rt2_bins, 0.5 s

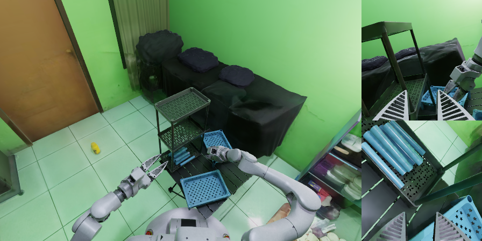R 612 -114 125, 55 38 -74, 83 -19 52, 39. L 364 161 394, 79 -59 -14, -61 -76 -25, 40. Camera -125 59 1187, 70 2 -72, 5 -100 2

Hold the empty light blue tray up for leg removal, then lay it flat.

0 141 109 132 154 140 89 168 138 111 117 126 121 107 167
